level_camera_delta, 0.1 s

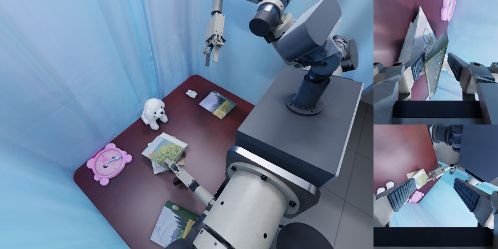R 105 419 599, -10 63 -77, 32 -71 -62, 68. L -82 747 271, -63 37 68, -38 -92 14, 44. Camera 821, 0 83 56, 100 0 0

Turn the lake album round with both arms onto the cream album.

R500500500500500500501 L503503498501499495503
